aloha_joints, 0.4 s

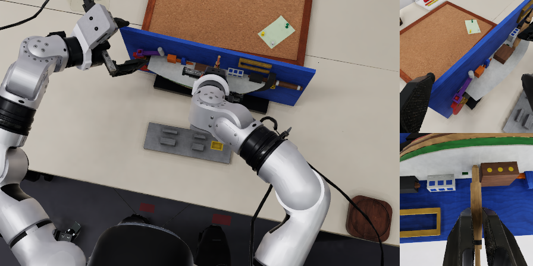R joints -108 -36 90 14 -34 -13 59, 412 -19 181, 69 3 -72, 2 100 6, 10. L joints -84 65 -53 29 -62 36 -48, 414 137 236, 54 -68 -50, -78 -63 0, 81. Camera 82 -54 940, 26 5 -96, 20 -98 0
[-1.462, 1.133, -0.931, 0.497, -1.080, 0.631, -0.843, 0.99, -1.885, -0.630, 1.567, 0.242, -0.594, -0.235, 1.025, 0.12]

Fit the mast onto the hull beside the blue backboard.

[-1.462, 1.133, -0.931, 0.497, -1.080, 0.631, -0.843, 1.00, -1.908, -0.598, 1.588, 0.307, -0.622, -0.266, 1.027, 0.00]
